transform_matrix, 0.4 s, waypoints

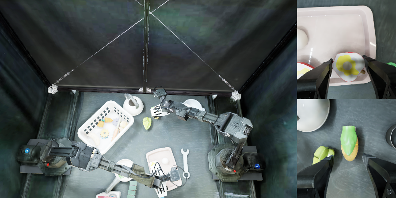R 261 -78 72, 25 30 -92, 37 -91 -20, 49. L -106 -113 27, 10 -36 -93, -96 -29 1, 50. Camera -236 -7 1249, 44 -1 -90, 3 -100 3
right matrix: 0.893 0.374 0.252 0.261 0.294 -0.907 0.303 -0.078 0.341 -0.196 -0.919 0.072; gripper: 0.049
left matrix: 0.270 -0.957 0.104 -0.106 -0.886 -0.290 -0.362 -0.113 0.377 0.006 -0.926 0.027; gripper: 0.050

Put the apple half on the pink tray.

right matrix: 0.893 0.374 0.251 0.261 0.295 -0.907 0.302 -0.078 0.340 -0.195 -0.920 0.072; gripper: 0.048
left matrix: 0.271 -0.957 0.104 -0.108 -0.885 -0.290 -0.364 -0.115 0.379 0.006 -0.925 0.028; gripper: 0.061
